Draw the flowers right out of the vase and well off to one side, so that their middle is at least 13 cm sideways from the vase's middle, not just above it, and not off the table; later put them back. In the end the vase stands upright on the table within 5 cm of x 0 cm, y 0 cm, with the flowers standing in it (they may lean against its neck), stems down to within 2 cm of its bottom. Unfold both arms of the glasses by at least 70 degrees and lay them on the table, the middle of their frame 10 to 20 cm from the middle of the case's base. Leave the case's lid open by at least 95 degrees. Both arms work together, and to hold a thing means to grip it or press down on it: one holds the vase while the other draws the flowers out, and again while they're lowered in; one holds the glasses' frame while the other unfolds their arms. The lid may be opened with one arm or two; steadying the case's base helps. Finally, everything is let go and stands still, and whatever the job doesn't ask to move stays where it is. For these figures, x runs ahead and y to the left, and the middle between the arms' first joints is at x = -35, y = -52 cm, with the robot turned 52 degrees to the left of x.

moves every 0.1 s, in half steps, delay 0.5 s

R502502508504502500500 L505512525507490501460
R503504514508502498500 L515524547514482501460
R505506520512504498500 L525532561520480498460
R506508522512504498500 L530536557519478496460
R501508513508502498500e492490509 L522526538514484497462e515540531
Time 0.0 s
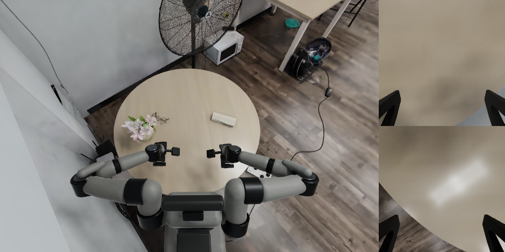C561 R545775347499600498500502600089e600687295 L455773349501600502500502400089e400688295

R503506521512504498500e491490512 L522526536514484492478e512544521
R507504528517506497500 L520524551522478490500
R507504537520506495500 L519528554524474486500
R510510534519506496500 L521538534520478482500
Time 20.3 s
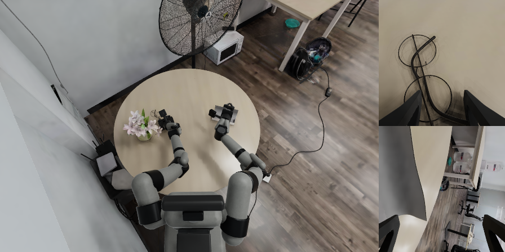C561 R559774434531540586514408537089e574734318 L446800435457547577587500549043e482738325

L500502500500500500492
L497500499500500500495
L498500501500500500495
L502502499500500500506
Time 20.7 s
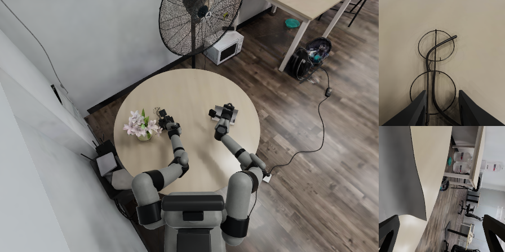C561 R559774434531540586514408537089e574734318 L446800435457547577587500549032e482738325

hold
L503488496
L504478491
L513466495e543506478
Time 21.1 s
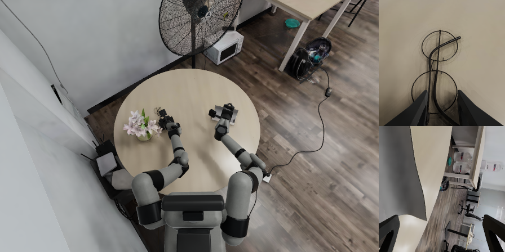C561 R559774434531540586514408537089e574734318 L446800436457547577587500549031e483737325

L515468494e528530468
L509486492
L500508488
L496510493
L499506498
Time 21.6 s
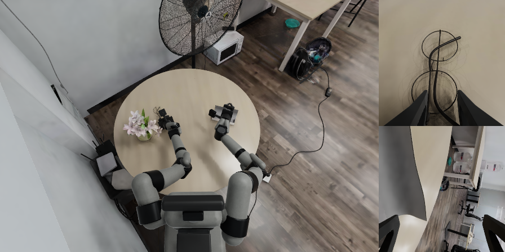C561 R559774434531540586514408537089e574734318 L446797435456547577587501549031e486738323

hold
hold
hold
hold
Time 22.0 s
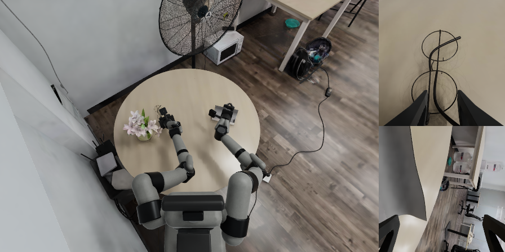C561 R559774434531540586514408537089e574734318 L448793434457546578588500548031e489741320

R500502484496496505460 L525494500494500494500
R500504468492494509460 L549490498489500488500
R507510455486494512460 L569480500488502486500
R509516447484494516466 L572486494487502485500
R508514449486492515482 L567490492487502485500
R509514447486492515494 L566500483486508487500
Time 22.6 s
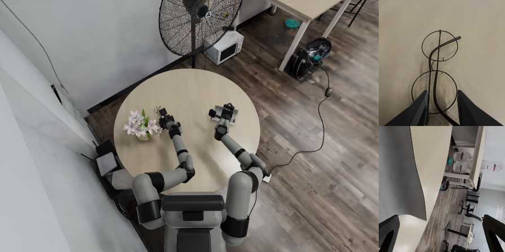C561 R559773434530540586515409538082e575734317 L448795433458549576587500549031e490741320

R513508446484492516500 L568496482487514489500
R510506448484492516500 L564496483490516490500
R511508441483490519500 L548500480495524496500
R508512429479488523500 L540502477501532497500
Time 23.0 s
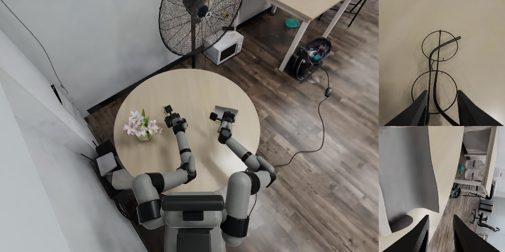C561 R558774425521550584521414546022e583732311 L462791433465559572588495547031e491742318

R511512450485494513500 L516512480500520500500
R512512452486494512500 L503520477500520504500e464544470
R503510436481488522500 L512508480506532506500e450554464
R510506453486492512500 L507508484506522506500
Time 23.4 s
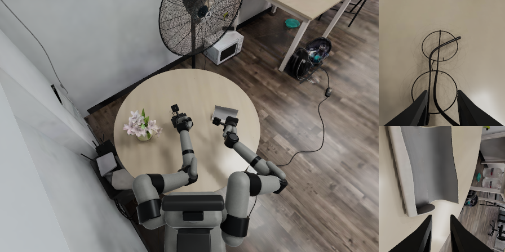C561 R559775414508561579528423557019e592727303 L475789430477567571592492537031e492744316

R515510450486494512500 L504510482503520505500
R500508436481490522500 L514502480506530503500
R513506454486494512500 L507502484505522504500
R516506454488494511500 L505512481503522505500
